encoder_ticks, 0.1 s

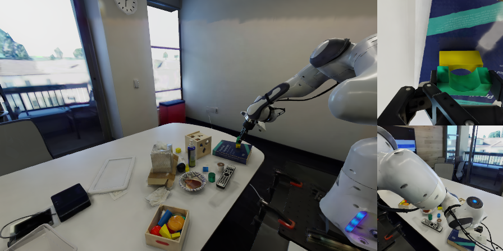R joints -79 63 34 -97 -28 158 -58, 508 -465 109, 33 8 -94, -32 95 -3, 65. Camera 159 533 617, 60 -72 -36, -77 -63 -2
1146,2767,2434,947,1731,3849,1385,65

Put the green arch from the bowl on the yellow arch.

1161,2796,2424,979,1728,3851,1382,25
